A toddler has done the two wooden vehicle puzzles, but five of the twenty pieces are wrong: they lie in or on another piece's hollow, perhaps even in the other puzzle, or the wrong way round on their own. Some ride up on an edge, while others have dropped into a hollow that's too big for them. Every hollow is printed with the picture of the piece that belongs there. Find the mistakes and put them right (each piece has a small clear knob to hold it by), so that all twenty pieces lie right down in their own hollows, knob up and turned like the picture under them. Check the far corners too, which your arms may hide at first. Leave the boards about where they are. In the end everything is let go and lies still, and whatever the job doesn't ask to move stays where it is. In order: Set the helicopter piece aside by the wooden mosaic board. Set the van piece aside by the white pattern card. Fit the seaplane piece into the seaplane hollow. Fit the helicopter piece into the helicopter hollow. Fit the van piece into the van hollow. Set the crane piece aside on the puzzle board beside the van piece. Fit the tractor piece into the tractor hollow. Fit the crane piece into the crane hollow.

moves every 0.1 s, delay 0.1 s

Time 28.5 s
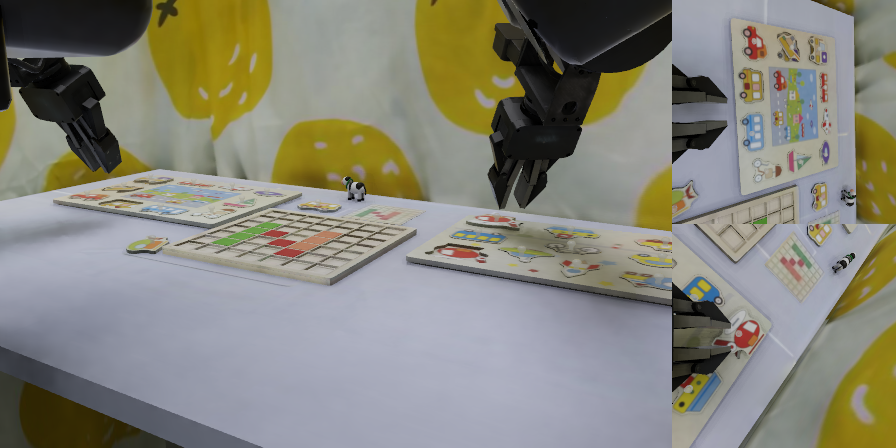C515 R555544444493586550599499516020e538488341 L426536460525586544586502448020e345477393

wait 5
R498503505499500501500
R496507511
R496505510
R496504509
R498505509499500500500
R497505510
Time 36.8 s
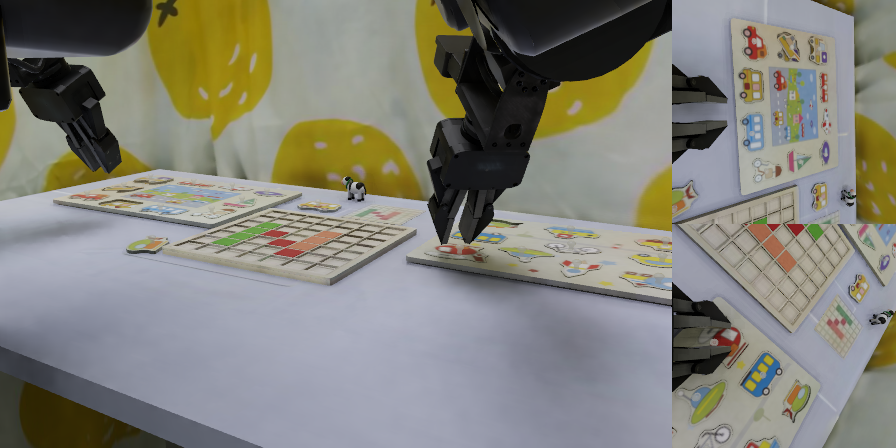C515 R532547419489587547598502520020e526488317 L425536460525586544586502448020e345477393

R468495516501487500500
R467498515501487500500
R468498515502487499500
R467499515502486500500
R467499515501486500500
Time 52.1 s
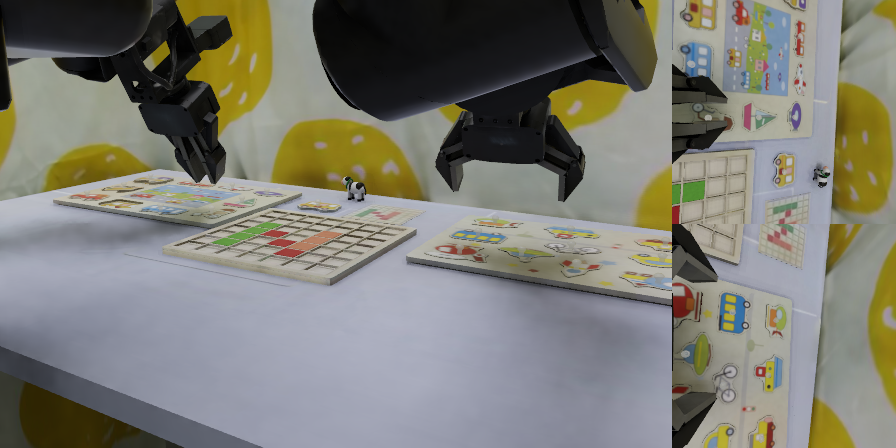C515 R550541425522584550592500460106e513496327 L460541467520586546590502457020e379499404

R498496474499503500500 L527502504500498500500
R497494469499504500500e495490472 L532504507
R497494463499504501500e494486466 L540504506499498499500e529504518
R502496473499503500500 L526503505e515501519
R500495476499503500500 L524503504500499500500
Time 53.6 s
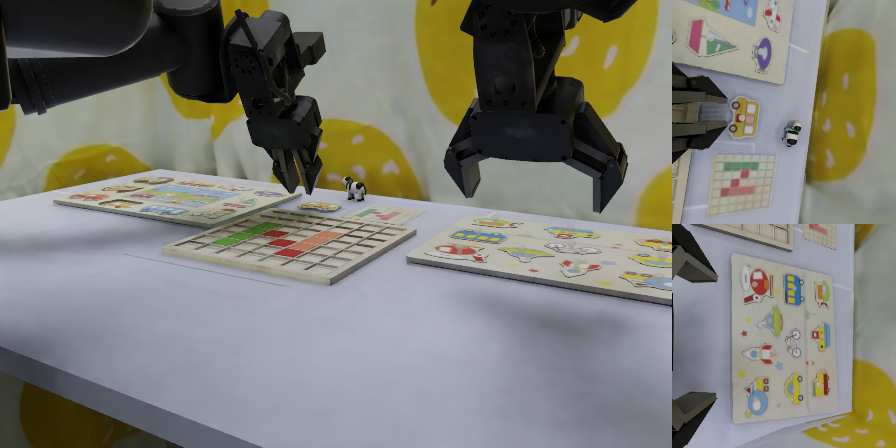C515 R548537394525587543587499450106e508482299 L490545472517586547593501464020e402501420

R500497494500502500500e504491491 L507501501
R500497495e506490491 L506500501
R501499496 L505499501
L502499500e499498507
L502500500e498498507
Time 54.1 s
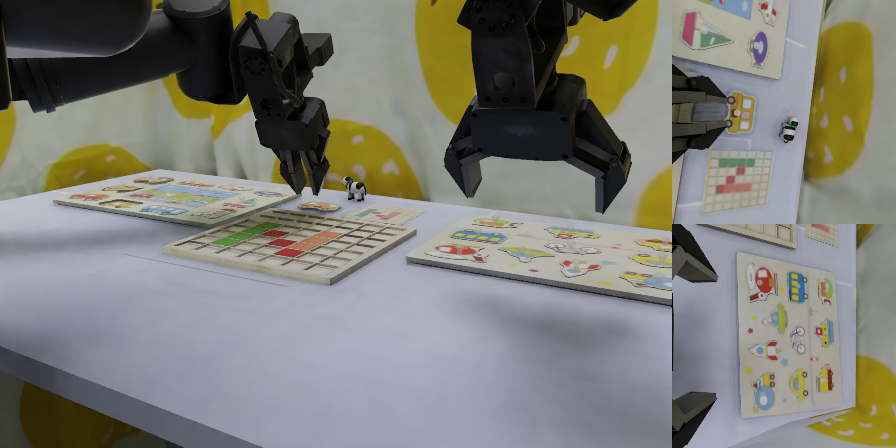C515 R547537392526587542586499449106e509479296 L492546473517586548593502464020e403500423

hold
hold
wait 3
L502504505
L504507511
L503505509
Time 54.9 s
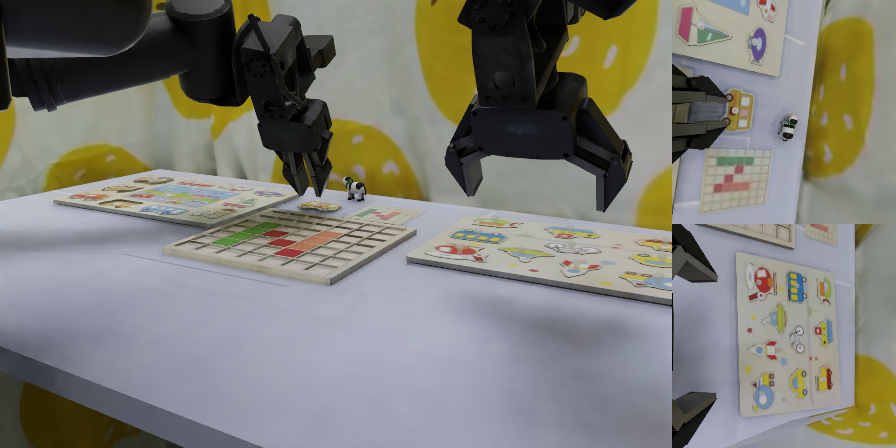C515 R548536392526587542586499448106e509479296 L493547474517586547593501464020e403500426

L503504508501499500500
L504505508e500496513
L503506508e500495516
L502505508
L503504505
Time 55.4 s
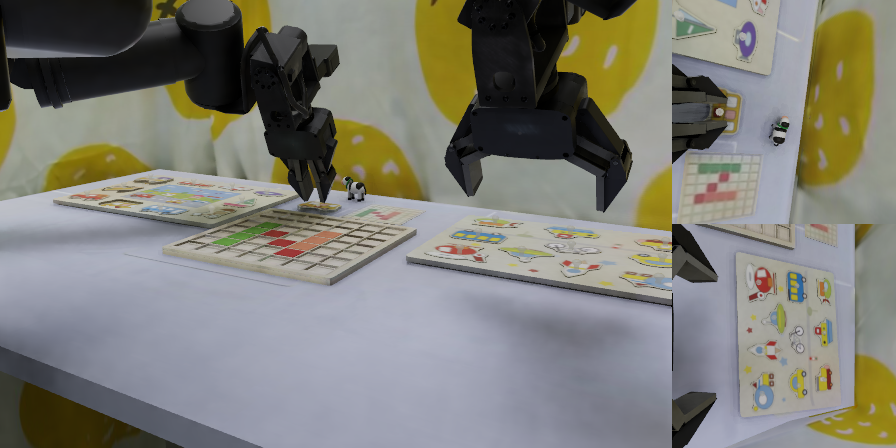C515 R548536392526587542586499448106e509479296 L494550478517586548593502465020e404498430

L502503504
L502503503
L502504503e500496510
L502503502e499496511
L500501502501500501479
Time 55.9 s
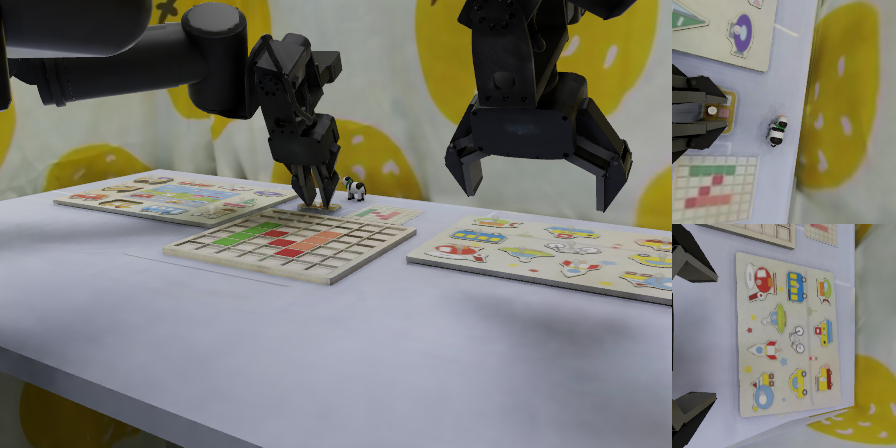C515 R548536392526587542586499448106e509479296 L495552480517586548594501465020e404497433

L501500500500500500479
L501501500500500500488
L500501499500500500494
L500501499500500500494
L500501499500500500493
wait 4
L500499499
hold
L500494499
L500489499
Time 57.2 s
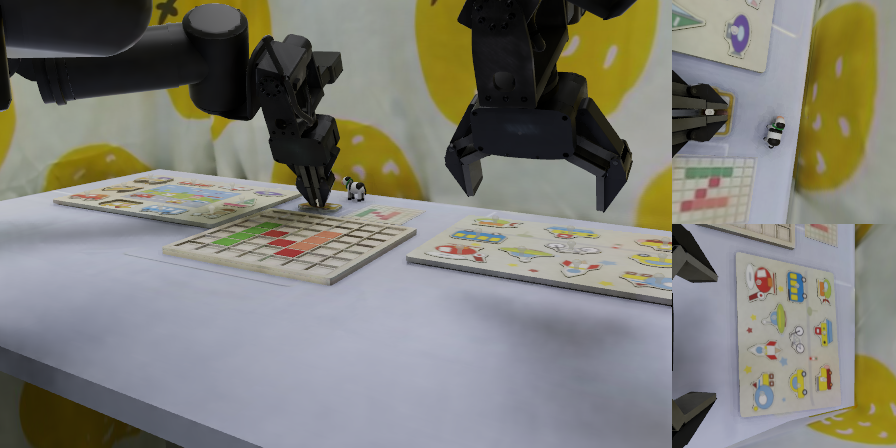C515 R548536392526587542586499448106e509479296 L495552480516586549594502465007e404497434

L501482501
L500479502e498496511
L501482503e497495512
L501487503
L501493501
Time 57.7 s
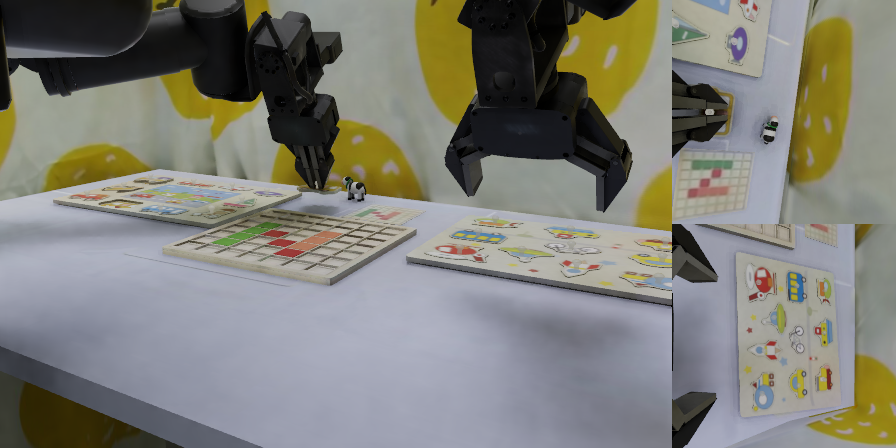C515 R548536392526587542586499448106e509479296 L495545480516586548594502465007e403496437

L501496501
L500498501
L500498501
L500498501
L500498501
L500498501
L500498501
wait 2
Le499501498
L497499500499500497493e495503493
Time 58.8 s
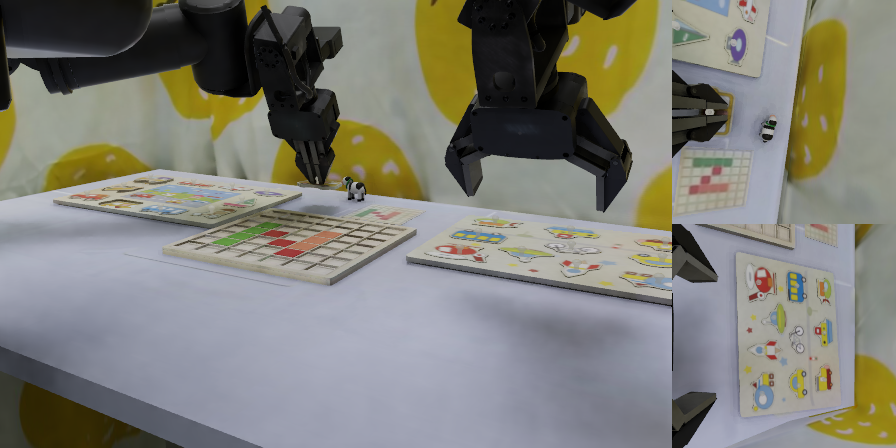C515 R548536392526587542586499448106e509479296 L495543480517586548594502465007e403496436

L492500498497500494493e487507485
L483501498497500493493e480509477
L473501501497500492493e474509471
L462502502498499493493e469508466
L449504505499498495493e465506461
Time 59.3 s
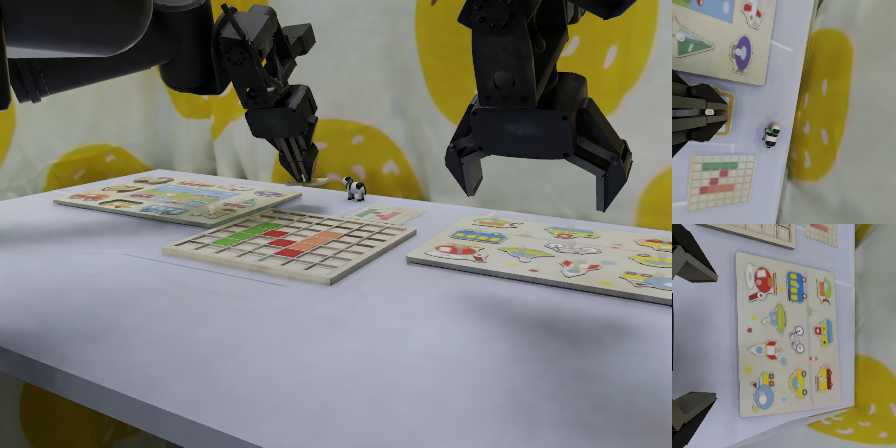C515 R548536392526587542586499448106e509479296 L488542480527585545592490463007e395499427

L438505504500498497493e462503458
L427505504e460498456
L420505502501497503493e460494457
L416504500502497506493e462489458
L418502495502499508493e465486461
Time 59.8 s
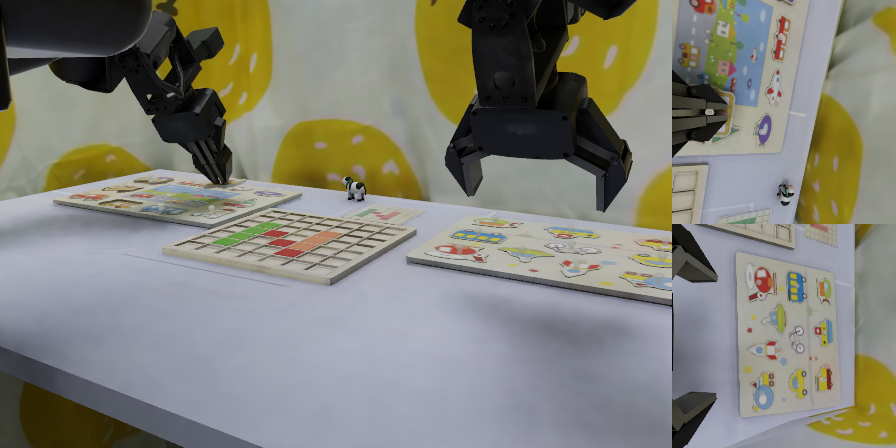C515 R548536392526587542586499448106e509479296 L456544482528584546593488464007e377498408

L424500492502499509493e469485466
L435498492501499508493e474485472
L450498492500500507493e481487480
L469498495500500505493e488492488
L487499497e495496495
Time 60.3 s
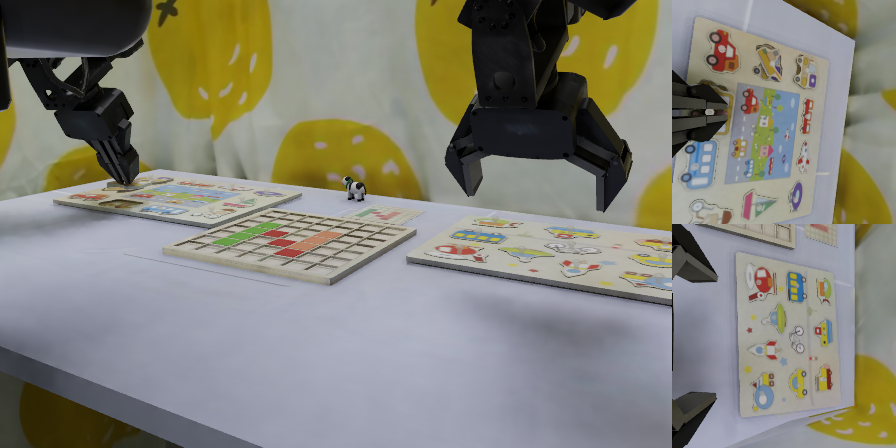C515 R548536392526587542586499448106e509479296 L425543478518586548593501464007e364492395

L497500499
hold
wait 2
L499507500
L499511500
L499511498
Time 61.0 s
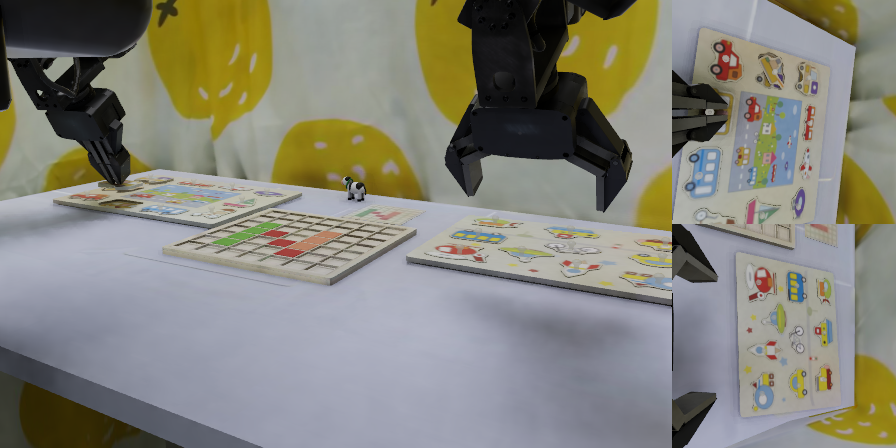C515 R548536392526587542586499448106e509479296 L423544479517586549593502464007e363491394

L500509497
L500509498e492495503
L500509498e491495504
L499509498
L500506498
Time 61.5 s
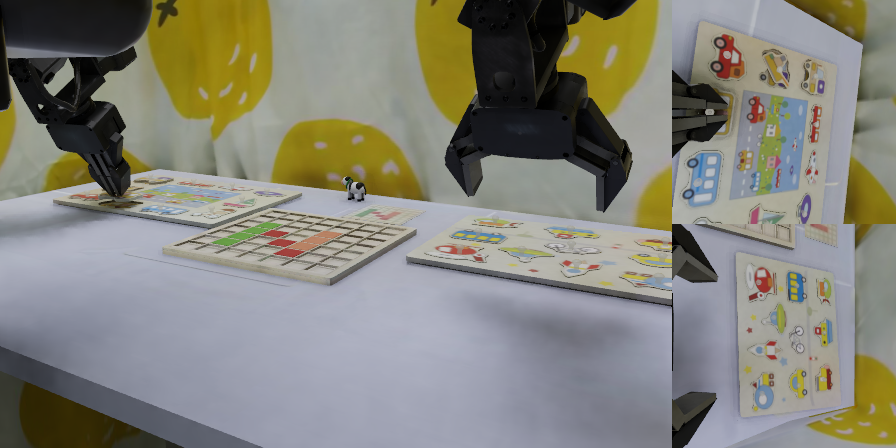C515 R548536392526587542586499448106e509479296 L423548478517586548593502464007e360490395

L500504499
L500503499
L500502499
L500502499
L500503499
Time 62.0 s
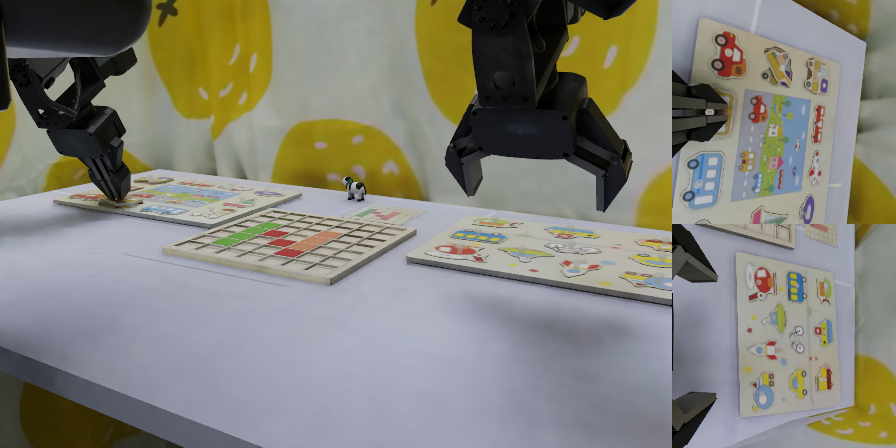C515 R548536392526587542586499448106e509479296 L423549478517586548593502464007e360490395

L500503499
L500503499
L499504499
L499503499
L500502499
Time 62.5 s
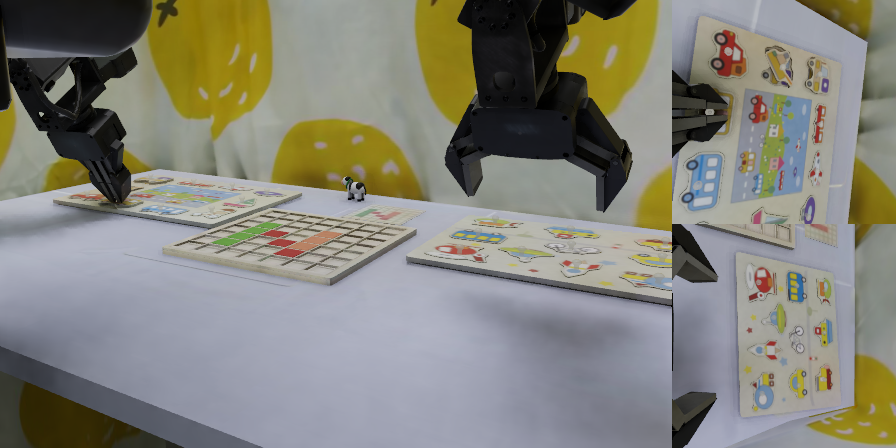C515 R548536392526587542586499448106e509479296 L423550478517586548593502464007e360490395

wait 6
L500500500500499500515
L500500500500499500515
L500495500500500500512
L500491500
L499486506501496500500
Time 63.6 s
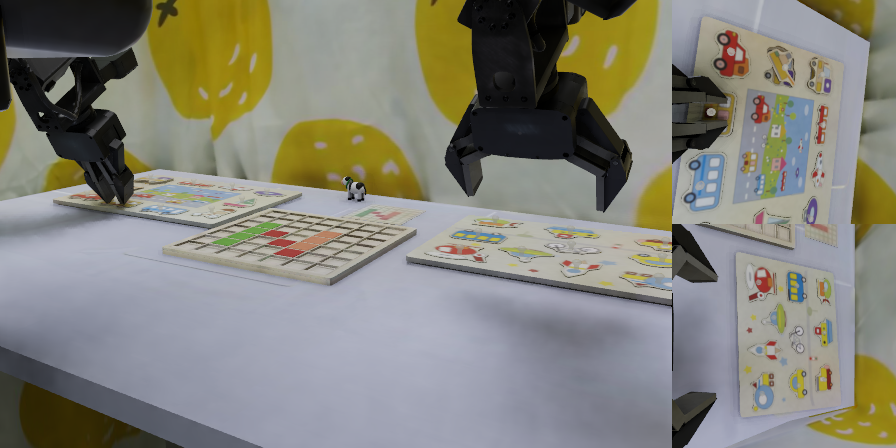C515 R548536392526587542586499448106e509479296 L423550478516586548594502465020e361490395

L497484511501493499500
L496488519500489499500e515510506
L493493525500485499500e518511510
L493497527500483499500
L494498523500484499500
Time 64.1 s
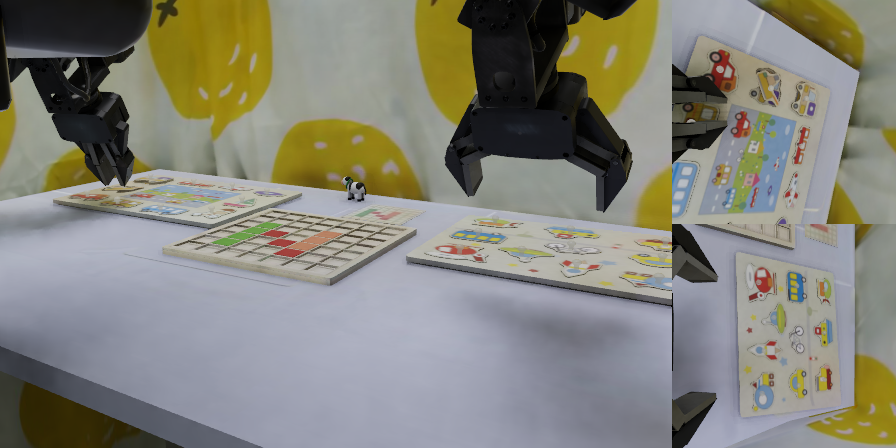C515 R548536392526587542586499448106e509479296 L420545485507586550598503482020e367494397

L497499517500489499500e507504510
L497499514500491499500e498500512
L496500512500493500500
L498500510500494499500
L499499509500494499500
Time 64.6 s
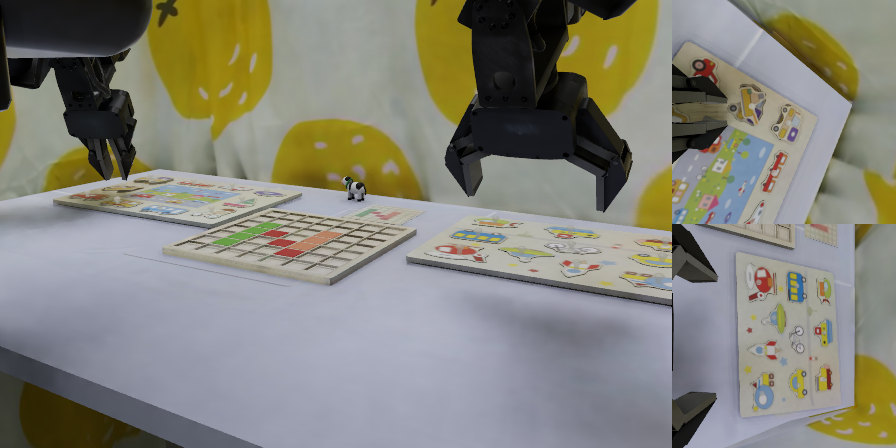C515 R548536392526587542586499448106e509479296 L418545493498586551600502500020e372497401

L498499508500494500500e495498509
L499499505500497499500e489496509
L498501504500498500500
L498502504500496500500
L499500506500496500500
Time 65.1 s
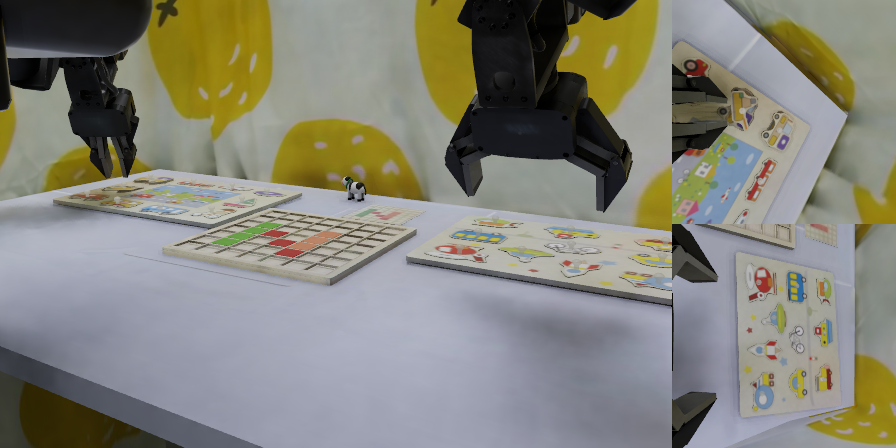C515 R548536392526587542586499448106e509479296 L416545496494586550600502508020e371497404

L500500504e496499506
Le494498505
hold
hold
hold
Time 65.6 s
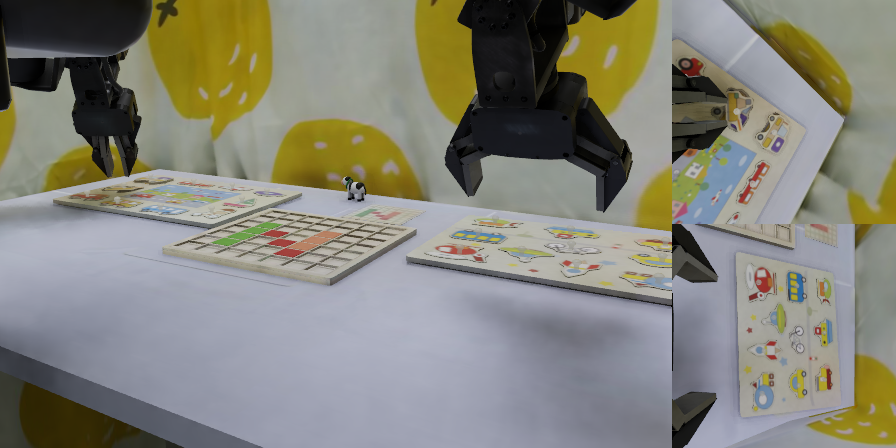C515 R548536392526587542586499448106e509479296 L416544498493586550599502511020e371497405

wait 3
L499504506
L499507511
L499504510500499500500
L500504509
L500505510e496498510
L500505510e495497510
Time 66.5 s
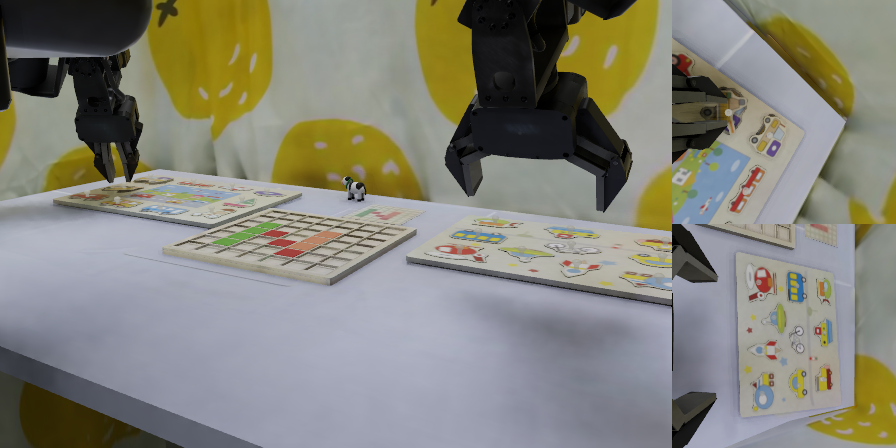C515 R548536392526587542586499448106e509479296 L416548501493587550599502512020e372497408

L500504508
L501503506501500500500
L500502506
L500503505
L500504505
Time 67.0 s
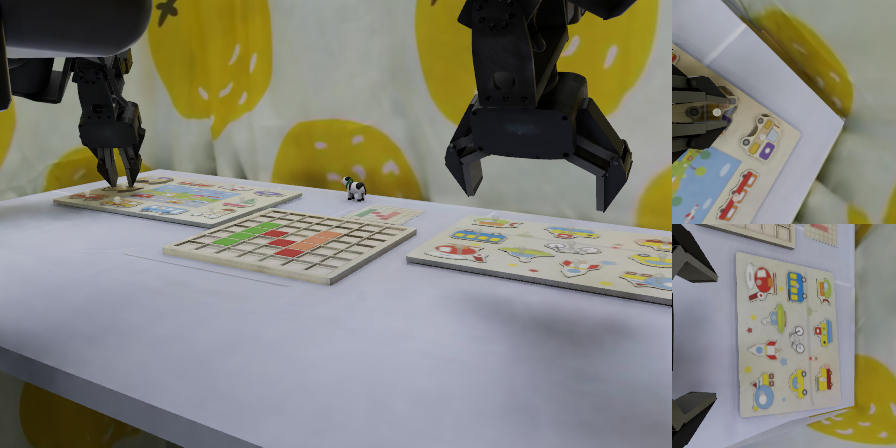C515 R548536392526587542586499448106e509479296 L415550504492586550599502512020e371496411

L500503504
L500501503500500500479
L500500502500500500479
L500500501500500500488
L500500500500500500494
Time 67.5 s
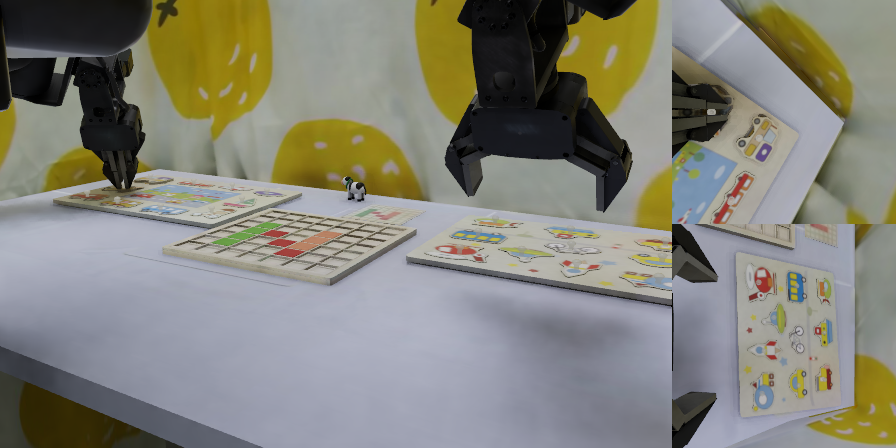C515 R548536392526587542586499448106e509479296 L415551505492586550599502512007e371496412

L500500500500500500493
L500500500500500500493
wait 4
L500498500
L500496500
L501488500
L502480500
L507480497501506500493
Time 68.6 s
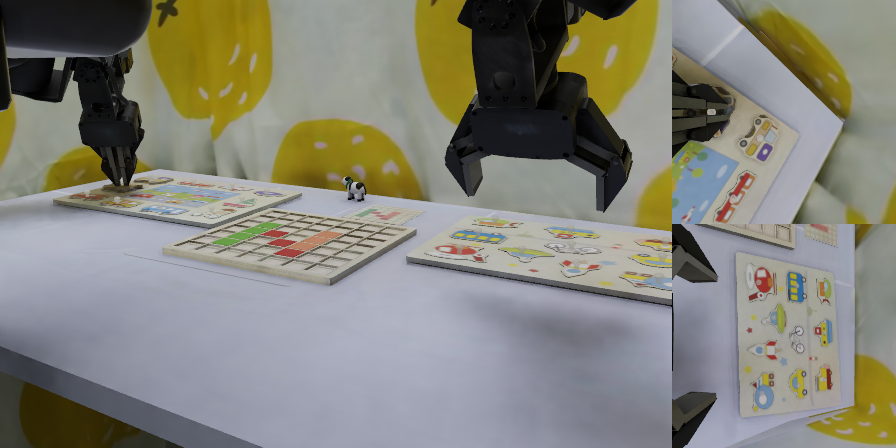C515 R548536392526587542586499448106e509479296 L415548504492587549599502512007e370496412

L511484494501512500493
L514492489501516500493
L517497486500519500493
L518500483500520500493
L518499484500520500493
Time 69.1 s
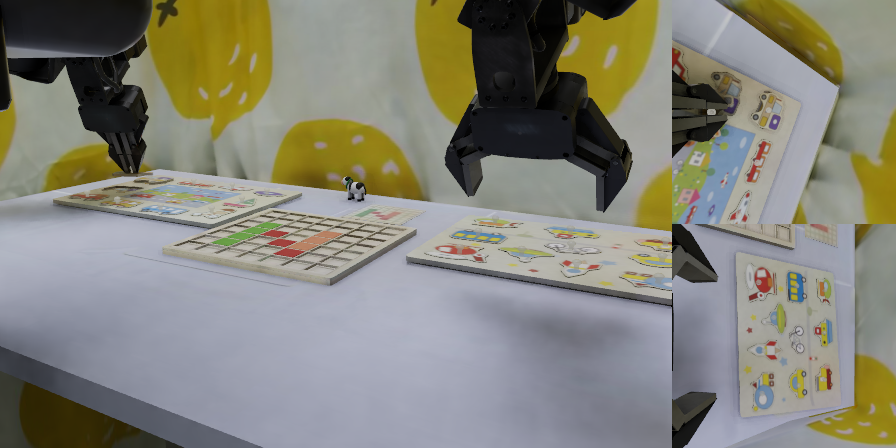C515 R548536392526587542586499448106e509479296 L422543500505586550599501487007e365493414

L516501484500518501493
L513502488500516501493
L509502492500510500493
L504505496501505500493
L503508497
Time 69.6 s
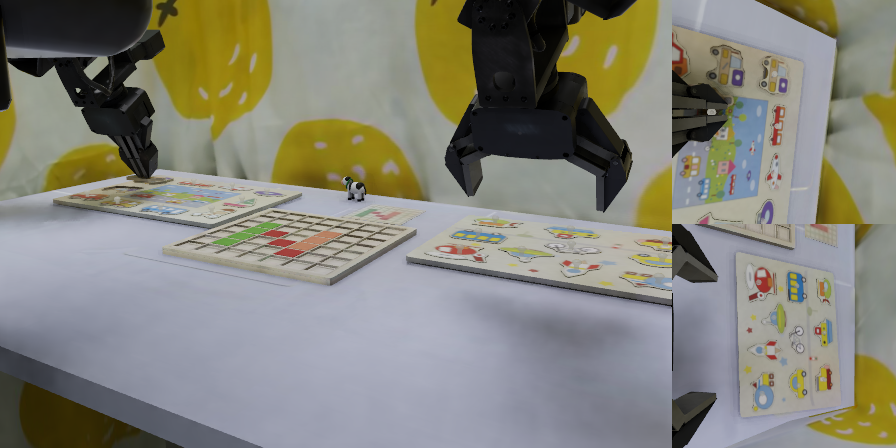C515 R548536392526587542586499448106e509479296 L429544494518586547593502463007e359489418

L502509497500502500493
L502508498
L501505499500502501493
L501505499
L500506500
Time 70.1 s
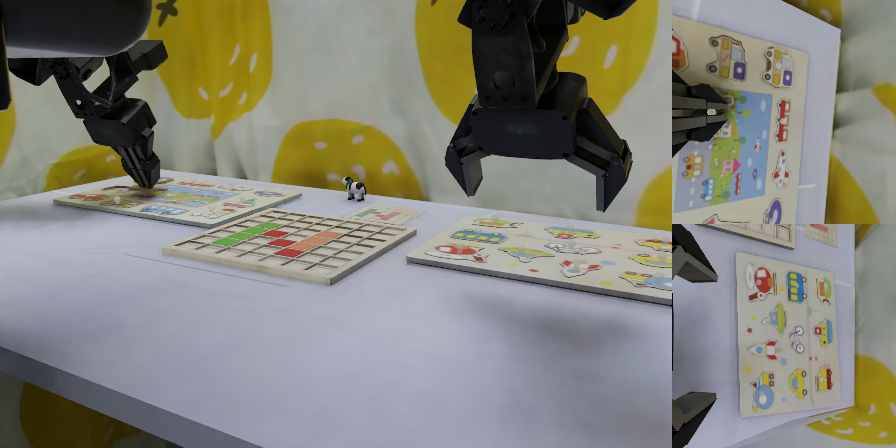C515 R548536392526587542586499448106e509479296 L430548493519586547592502460007e358488418

L500506500
L500504500
hold
hold
hold
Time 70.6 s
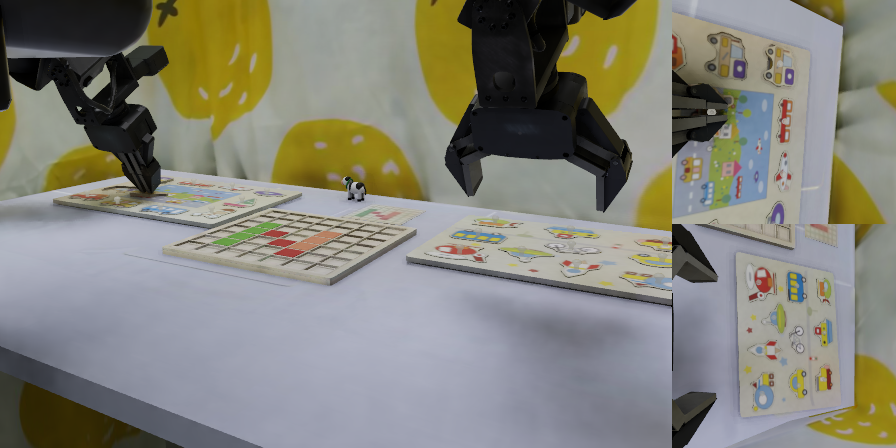C515 R548536392526587542586499448106e509479296 L430550493519586547591502460007e358488418

L500499500500500500515
L500499500500500500515
L500495500500499500512
L500490501
L499486508499495499500
L497485514498491500500
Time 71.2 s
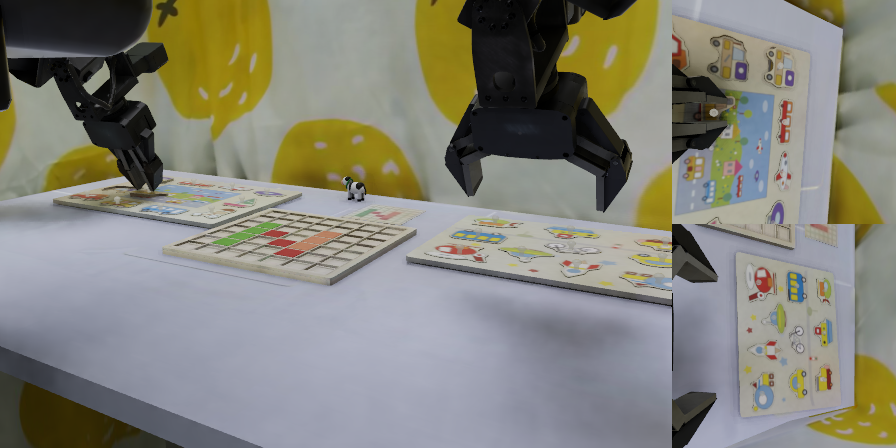C515 R548536392526587542586499448106e509479296 L429548493517587547592502461020e359489418

L495489522497486500500
L495494526496483500500
L494497527496482500500
L495497524497484499500
L497497518498488499500
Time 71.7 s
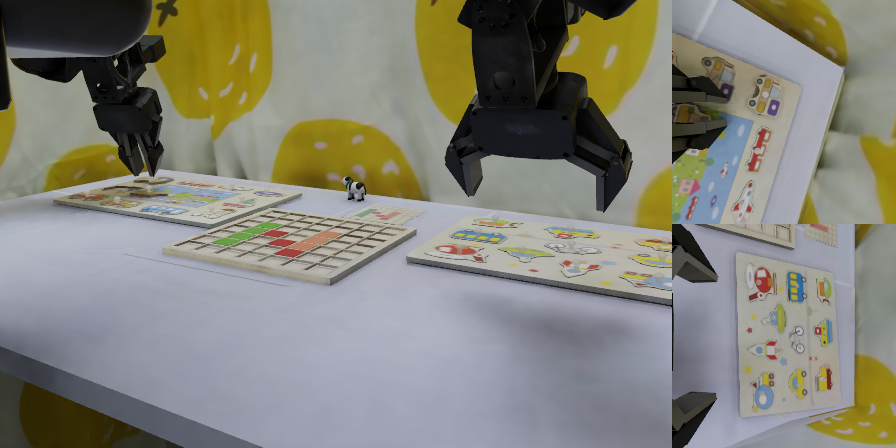C515 R548536392526587542586499448106e509479296 L425545503504590544599502486020e370494422

L498497514498490499500
L498497513498491499500
L498498512498492499500
L499498510498494499500
L499498508499495499500
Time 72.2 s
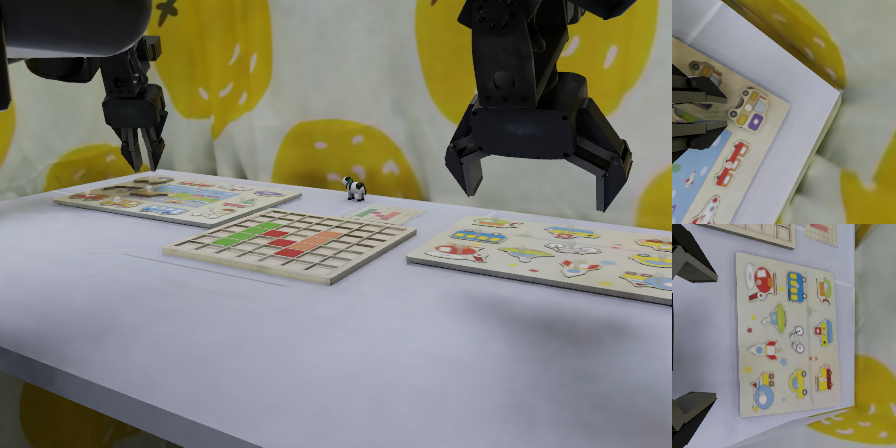C515 R548536392526587542586499448106e509479296 L424545510498592540600502502020e376496425

L499498506500496500500
L499499505499496500500
L499499507499495499500
L499498508499495499500
L499498505499497499500
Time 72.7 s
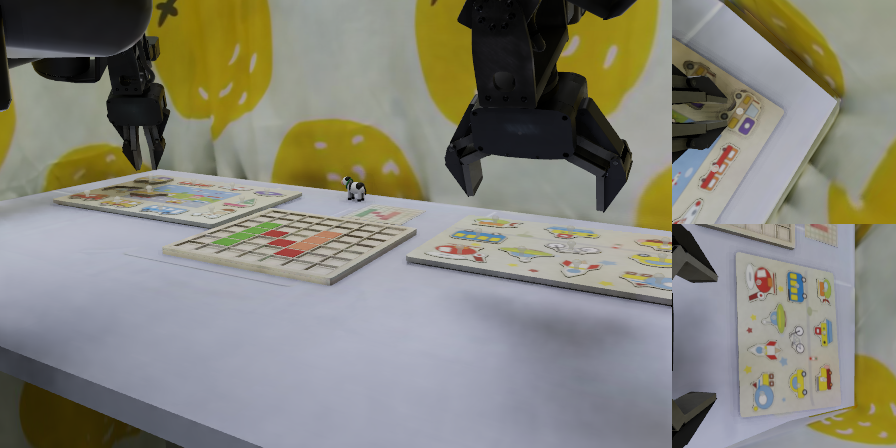C515 R548536392526587542586499448106e509479296 L423545513495592538600502509020e379496427

L501498502
hold
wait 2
L500503506
L499507510501499501500
L498505508
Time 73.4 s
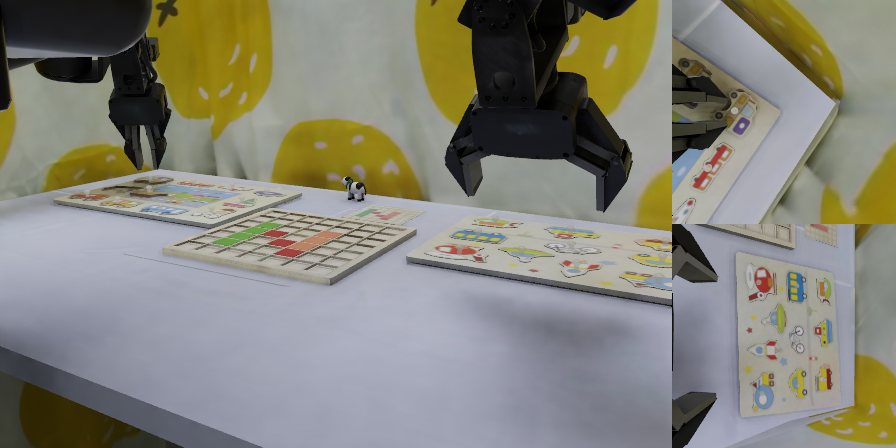C515 R548536392526587542586499448106e509479296 L423545515495593537599501511020e380496429

L500505506
L500505507
L499505507
L499505506
L499505506
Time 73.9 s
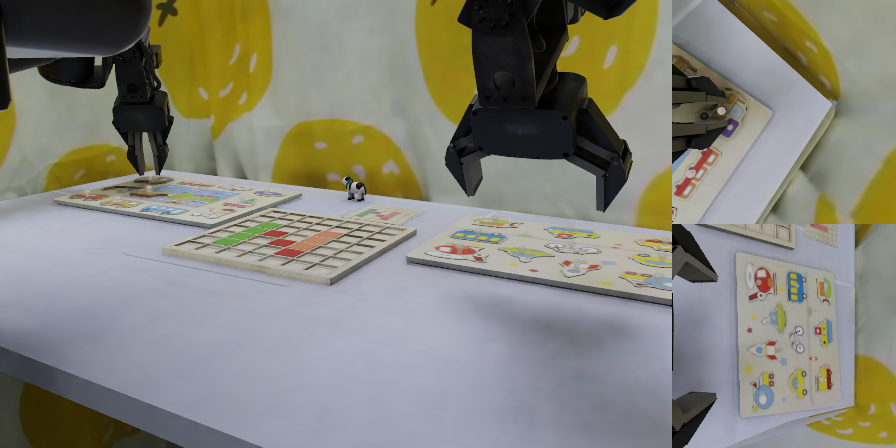C515 R548536392526587542586499448106e509479296 L423548518494592538599502512020e381495431

L499503504
L499503504
L499505504
L499503502500500501480
L500501501500500501480
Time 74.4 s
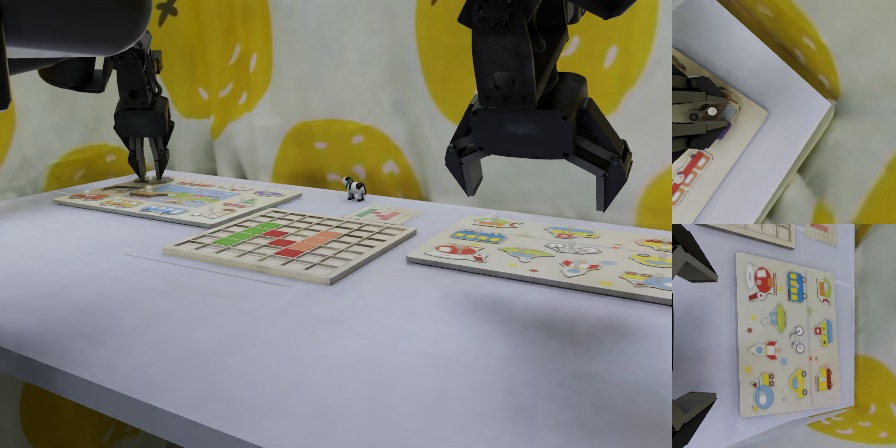C515 R548536392526587542586499448106e509479296 L422550520494592538599502512016e381495433

L500500501500500500488
L500500500500500500494
L500500500500500500494
L500500500500500500494
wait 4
L500498500
L500497500
L499491500
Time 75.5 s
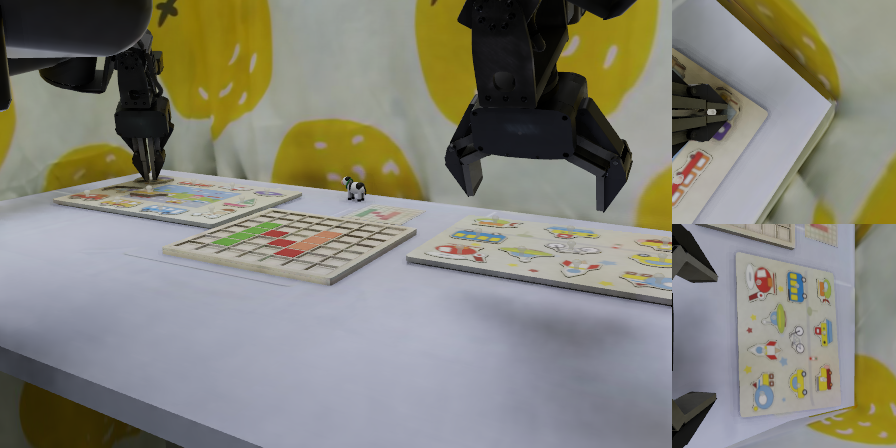C515 R548536392526587542586499448106e509479296 L422550520493592537599502512007e381495433

L499485499
L494483489
L489485478
L486495472
L487501475
